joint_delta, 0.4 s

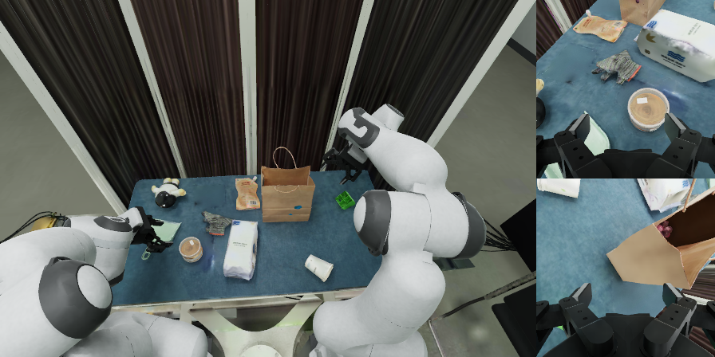R joints -19 11 7 -111 25 112 141, 566 -281 261, -4 43 -90, 50 79 36, 85. L joints -12 -19 43 -161 -47 142 85, 375 343 168, 38 -52 -77, -86 -51 -8, 85. Camera -116 -2 1090, 63 -3 -78, -3 -100 2

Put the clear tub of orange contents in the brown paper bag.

R460499478410609541500499 L418712677510164299822500
